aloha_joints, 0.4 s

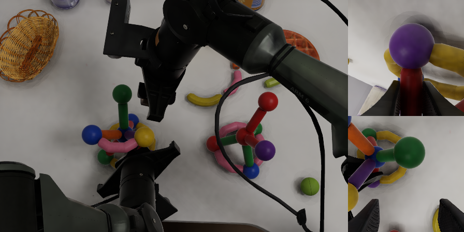R joints 46 114 -102 10 69 -38, 279 52 203, 1 30 -95, 100 -9 -1, 49. L joints -78 114 -37 80 50 -5, 217 81 50, 74 7 -66, -41 84 -36, 17. Camera -2 4 805, 36 1 -93, 2 -100 -1
[-1.367, 1.995, -0.654, 1.400, 0.864, -0.095, 0.17, 0.809, 1.993, -1.775, 0.166, 1.202, -0.664, 0.49]

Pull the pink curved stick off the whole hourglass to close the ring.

[-1.367, 1.995, -0.654, 1.400, 0.864, -0.095, 0.04, 0.901, 1.963, -1.702, 0.327, 1.205, -0.648, 0.50]
